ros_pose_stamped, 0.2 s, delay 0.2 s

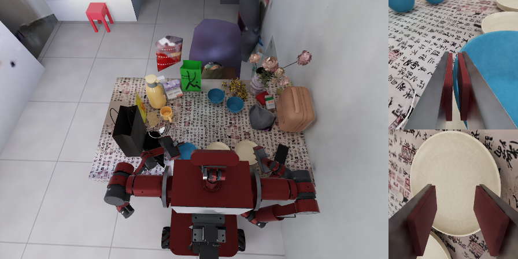R 291 -334 103, 50 4 -87, -80 -36 -48, 33. L 369 166 107, 49 -73 -47, -85 -53 -6, 4. Camera -169 49 1375, 46 3 -89, 3 -100 -2
right_pose: {position: {x: 0.2913, y: -0.3343, z: 0.1031}, orientation: {x: -0.800, y: 0.541, z: -0.202, w: 0.163}}
right_gripper: {position: 0.0329}
left_pose: {position: {x: 0.3694, y: 0.1660, z: 0.1074}, orientation: {x: 0.743, y: -0.427, z: 0.462, w: 0.227}}
left_gripper: {position: 0.0041}

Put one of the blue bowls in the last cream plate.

right_pose: {position: {x: 0.2896, y: -0.3352, z: 0.1015}, orientation: {x: -0.801, y: 0.540, z: -0.202, w: 0.162}}
right_gripper: {position: 0.0333}
left_pose: {position: {x: 0.3719, y: 0.1614, z: 0.0910}, orientation: {x: 0.745, y: -0.410, z: 0.460, w: 0.257}}
left_gripper: {position: 0.0000}
